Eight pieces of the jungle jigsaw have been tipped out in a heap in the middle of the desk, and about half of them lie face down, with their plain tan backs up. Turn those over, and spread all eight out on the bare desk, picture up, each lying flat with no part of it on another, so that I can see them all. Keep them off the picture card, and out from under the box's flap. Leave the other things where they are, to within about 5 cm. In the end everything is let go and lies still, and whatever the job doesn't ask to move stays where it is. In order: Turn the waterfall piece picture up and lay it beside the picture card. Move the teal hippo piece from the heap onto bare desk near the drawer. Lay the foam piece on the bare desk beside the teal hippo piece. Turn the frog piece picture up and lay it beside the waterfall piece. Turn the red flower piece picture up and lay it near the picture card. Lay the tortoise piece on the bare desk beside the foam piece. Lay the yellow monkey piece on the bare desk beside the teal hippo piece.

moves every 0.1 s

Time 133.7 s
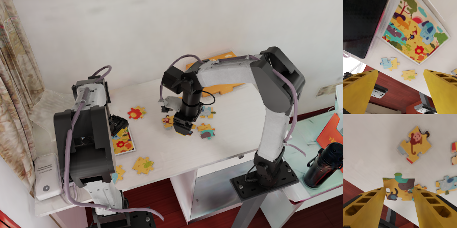C550 R511700402491600500543503590050 L451693378500600497554502584090

R506507458502483498500
R503510470502486499500
R504520485501494496500
R506528492499500493500
R504522498499502494500
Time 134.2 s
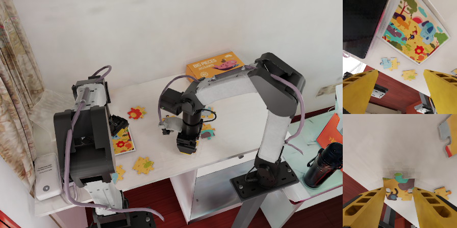C550 R515710388499600498528503596050 L451693378500600497554502584090

R504514499500502496500
R499502501
R498498502
R498498501501500500519
R498498501501500500519
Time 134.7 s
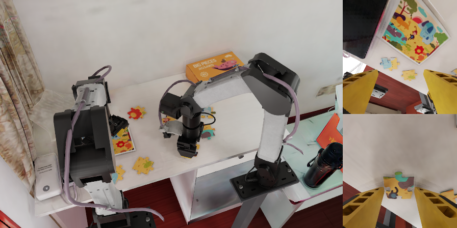C550 R515712388501600497530502595062 L451693378500600497554502584090

R498498501501500500511
R498498501
R498498501
R498498501
R485470513502503508500
